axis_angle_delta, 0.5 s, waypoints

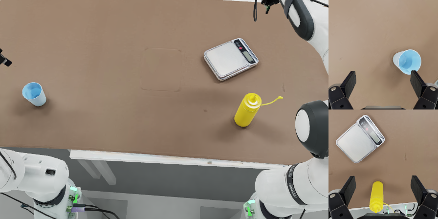R 555 -363 340, 4 -2 -100, -13 -99 2, 88. L 417 602 188, 4 -33 -94, -70 -68 21, 88. Camera -206 -21 1162, 42 2 -91, 6 -100 0

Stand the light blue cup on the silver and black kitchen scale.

left position: -8.8 -2.2 -7.5; rotation: -0.42 -0.66 -0.62 35.1
